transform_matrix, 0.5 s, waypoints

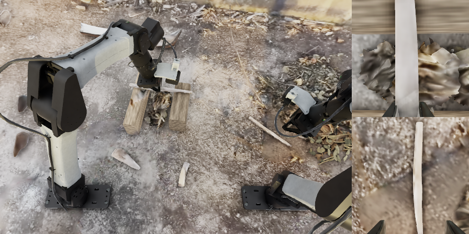R 206 -354 127, 23 27 -93, 74 -68 -1, 44. L 355 66 105, 0 -26 -97, -99 13 -3, 15. Camera -80 -6 711, 46 1 -89, 1 -100 -1
right matrix: 0.636 0.736 0.232 0.206 0.685 -0.677 0.269 -0.354 0.355 -0.012 -0.935 0.127; gripper: 0.044
left matrix: -0.135 -0.991 -0.004 0.355 -0.958 0.132 -0.256 0.066 0.255 -0.031 -0.967 0.105; gripper: 0.015

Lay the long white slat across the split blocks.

right matrix: 0.636 0.736 0.232 0.207 0.685 -0.677 0.268 -0.354 0.355 -0.012 -0.935 0.127
left matrix: -0.126 -0.991 -0.039 0.348 -0.963 0.132 -0.235 0.071 0.238 0.007 -0.971 0.105; gripper: 0.009
